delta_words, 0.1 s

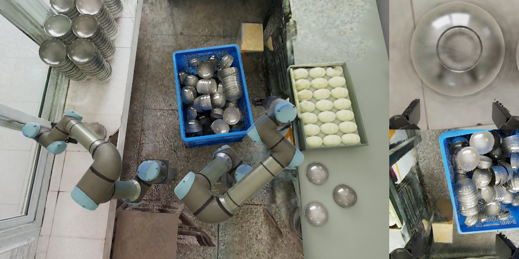R 330 1006 382, 5 87 49, -100 3 5, 88. L -802 1261 221, 0 100 0, 99 0 -17, 87. Camera 1314, -3 97 22, 100 3 0

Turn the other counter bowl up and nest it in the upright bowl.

L right 3 down 42 near 3 tipaway 0 open 1
